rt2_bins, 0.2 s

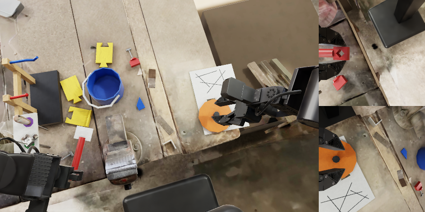R 344 -213 73, 22 39 -90, 86 -51 -1, 41. L 277 275 47, 2 -2 -100, 43 90 0, 30. Camera 206 16 890, 24 -6 -97, -26 -97 0

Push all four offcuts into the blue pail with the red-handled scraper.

0 133 135 131 141 129 120 143 133 120 143 125 123 151 255
